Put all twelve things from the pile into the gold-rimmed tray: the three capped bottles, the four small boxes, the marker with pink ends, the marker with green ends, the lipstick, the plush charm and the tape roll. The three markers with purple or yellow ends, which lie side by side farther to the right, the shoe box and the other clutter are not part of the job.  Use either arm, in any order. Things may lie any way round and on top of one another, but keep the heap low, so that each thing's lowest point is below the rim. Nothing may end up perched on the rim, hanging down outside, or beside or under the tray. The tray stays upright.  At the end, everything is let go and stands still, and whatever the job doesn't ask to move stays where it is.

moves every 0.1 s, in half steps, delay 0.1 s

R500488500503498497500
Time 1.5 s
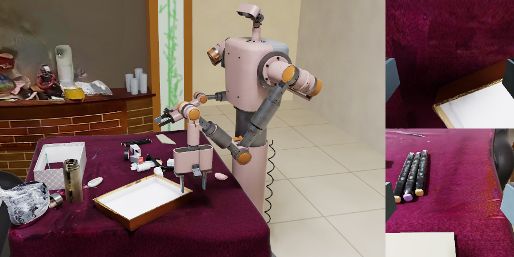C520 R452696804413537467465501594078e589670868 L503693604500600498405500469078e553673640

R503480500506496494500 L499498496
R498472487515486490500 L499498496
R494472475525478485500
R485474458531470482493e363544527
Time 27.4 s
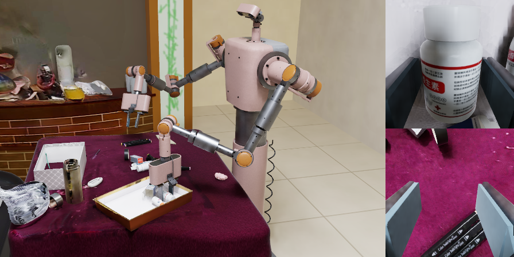C520 R425684756486588454404499526040e476661848 L476713625500600500427500432045e552666618

hold
L500486500
L501472501500504500500
L500448517503516500500
L501430531503526500500
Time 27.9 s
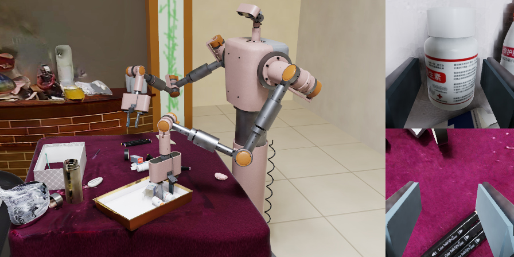C520 R425684756486588454404499526040e476661848 L476709626501600500425501434045e551665619

L501438571504536501516
L504452606506542500516
L504474626506546500515
L505490630506546500510
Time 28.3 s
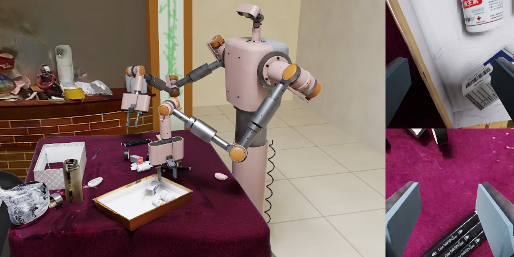C520 R425684756486588454404499526040e476661848 L476698642501600504410503456064e545663623

L507498631507546501500
L507500629507546501500
L507500631507546501500e474484536
L507500629507544501500e471476530
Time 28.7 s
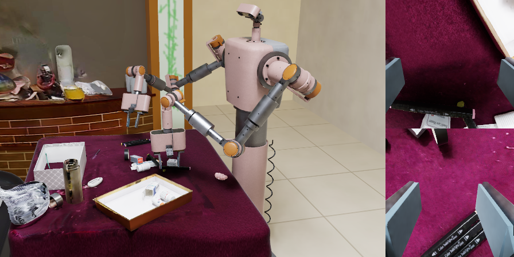C520 R425684756486588454404499526040e476661848 L478697668503600508401504489071e541662633

L507500623506544503500
L507500620506542503500
L505504599506534503500
L504508582504528501500e479478524
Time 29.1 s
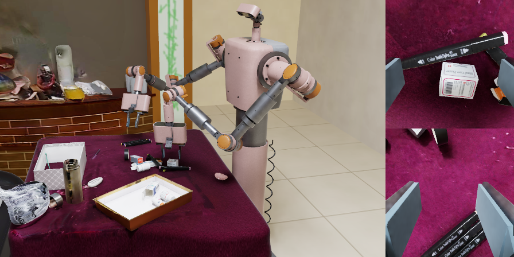C520 R425684756486588454404499526040e476661848 L479698693504599512402502520071e536658640

L503510555501518501500e483480509
L501512531501510501500
L502508513
L501502504
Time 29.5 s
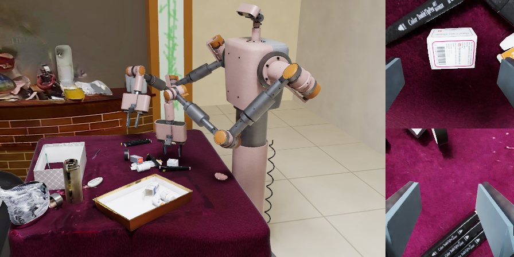C520 R425684756486588454404499526040e476661848 L479699703505599513405500532071e533655644

hold
hold
L503510506
L504522510
L504538510
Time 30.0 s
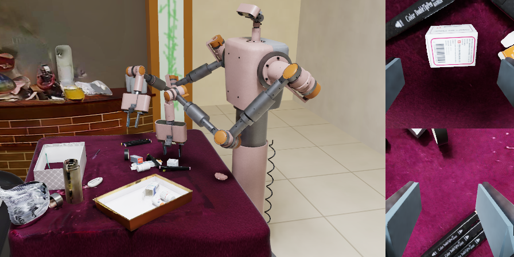C520 R425684756486588454404499526040e476661848 L480701704505599513405500532071e534656644

L504552510
L504548504
L504540501
L501530501
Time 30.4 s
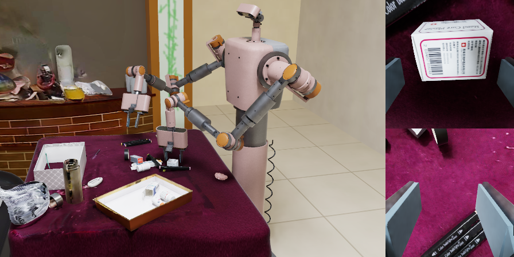C520 R425684756486588454404499526040e476661848 L480709707505599514405500532071e536659645

L501520499
L501510499
hold
hold
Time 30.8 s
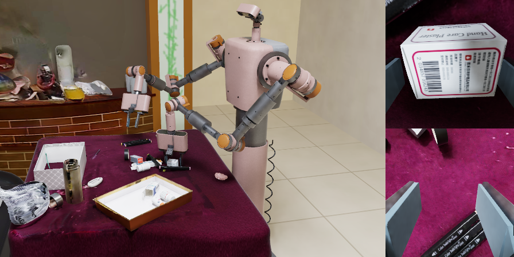C520 R425684756486588454404499526040e476661848 L480713707505599514405500532071e537660645

hold
L500500500500498500495
L499500499500498500495
L500500500500500500492
L500500500500500500492
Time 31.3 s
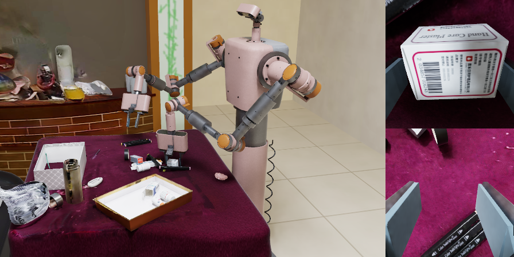C520 R425684756486588454404499526040e476661848 L481713707505599514405500532064e537660645

L500500500500500500492
L500500500500500500492
L500500500500500500492
L500500500500500500492
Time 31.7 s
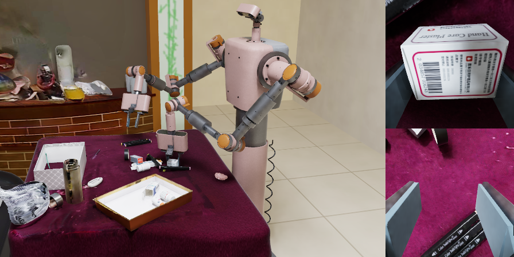C520 R425684756486588454404499526040e476661848 L481713707505599514405500532050e537660645

L500500500500500500492
L500500500500500500492
L500500500499500499492
L500500500500500500492
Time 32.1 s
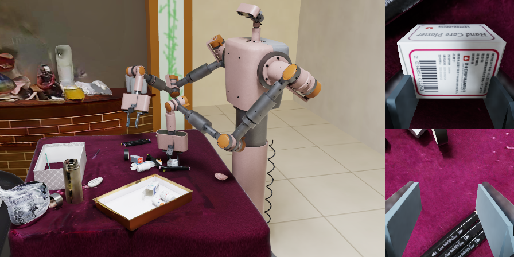C520 R425684756486588454404499526040e476661848 L481713707505599514405500532040e537660645

L499500499500500500495
L500500500500500500495
L500488500500500500506
L500476500
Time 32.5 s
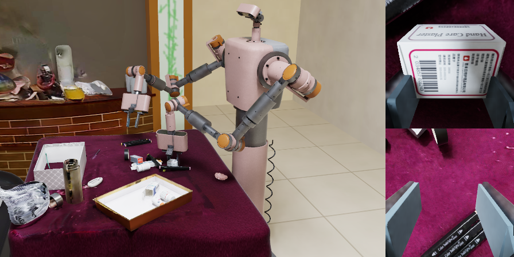C520 R425684756486588454404499526040e476661848 L480713707505599514405500532039e537659645

L500450494500506500500
L498428487499510501500
L495424453499516501500
L496430421500520500500
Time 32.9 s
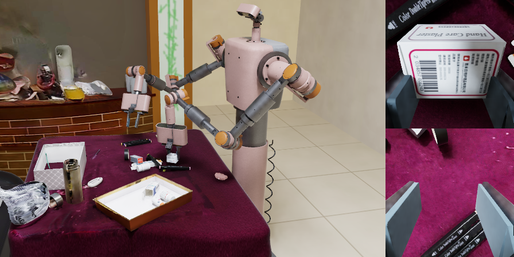C520 R425684756486588454404499526040e476661848 L481702704505599513407500537040e534656642

L494458394500518500500
L492484381500518500500
L495496376500518500500
L498500376500518500500
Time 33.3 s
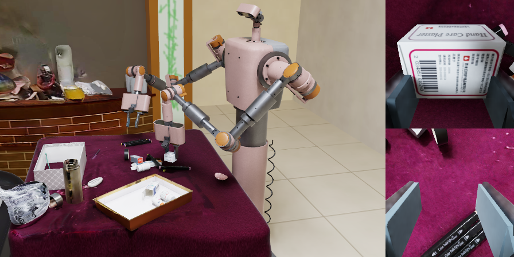C520 R425684756486588454404499526040e476661848 L479695683507599512414500552040e534652629

L495500376500518500500
L495500378500518500500
L495504384500516500500
L495510393497514500500
